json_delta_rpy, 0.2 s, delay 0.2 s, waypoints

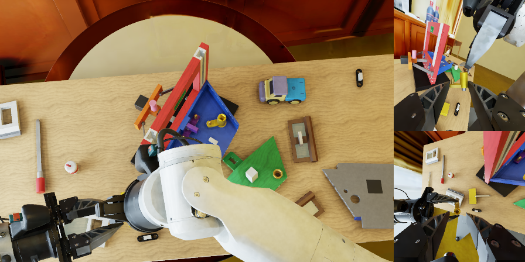R 234 110 237, 8 44 -89, 6 -90 -43, 34. L 239 142 193, 17 -96 -21, -91 -24 35, 35. Camera 110 14 1064, 29 -4 -96, -12 -99 0

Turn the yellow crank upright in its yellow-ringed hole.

{"right": {"position": {"x": 1.2, "y": 6.9, "z": -11.3}, "rotation": {"roll": 0.1, "pitch": 0.0, "yaw": 0.0}}, "left": {"position": {"x": 0.7, "y": -0.3, "z": 0.1}, "rotation": {"roll": -0.1, "pitch": -0.2, "yaw": -0.1}, "grip": 0.00}}
